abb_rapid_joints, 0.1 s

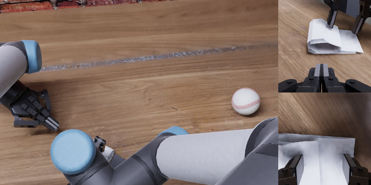R joints -150 -70 127 -162 -100 157, 402 91 39, 31 -3 -95, -75 61 -26, 46. L joints -183 -44 83 -76 -136 151, 535 177 48, -58 -70 -42, -77 64 0, 1. Camera 9 32 888, 57 -9 -81, -16 -99 0
T_ROB_R: MoveAbsJ [-149.6,-70.0,126.9,-162.1,-100.3,157.2], vmax, fine, tool0;
T_ROB_R: g_MoveTo 45.6;
T_ROB_L: MoveAbsJ [-183.0,-44.3,82.6,-75.8,-136.4,150.8], vmax, fine, tool0;
T_ROB_L: g_MoveTo 1.2;

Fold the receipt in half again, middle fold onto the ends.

T_ROB_R: MoveAbsJ [-150.0,-69.9,127.2,-162.1,-100.0,156.9], vmax, fine, tool0;
T_ROB_R: g_MoveTo 45.7;
T_ROB_L: g_MoveTo 0.0;
